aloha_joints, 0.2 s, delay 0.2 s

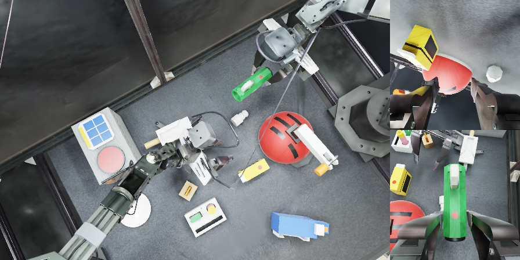R joints -59 -8 26 39 61 -82, 245 -192 186, -7 61 -79, 99 12 0, 31. L joints 30 24 20 -87 35 92, 143 -46 76, -27 -79 -55, 93 -7 -35, 42. Camera 131 52 753, 15 -8 -99, -51 -86 0
[0.522, 0.418, 0.351, -1.526, 0.611, 1.598, 0.78, -1.037, -0.148, 0.457, 0.685, 1.073, -1.434, 0.59]

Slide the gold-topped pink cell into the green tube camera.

[0.474, 0.300, 0.312, -0.979, 0.759, 1.018, 0.79, -1.037, -0.148, 0.457, 0.685, 1.073, -1.434, 0.00]
